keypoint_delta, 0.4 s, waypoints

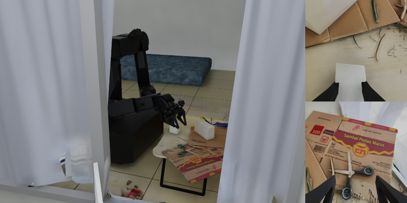R 155 667 1454, 50 67 -54, -73 0 -68, 57. L 139 770 1683, 62 72 -33, -47 0 -88, 23. Base. Camera 827, 0 34 94, 100 0 0

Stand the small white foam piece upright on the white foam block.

R500501500504498503497499497 L494483506502500504496501494 B500500501
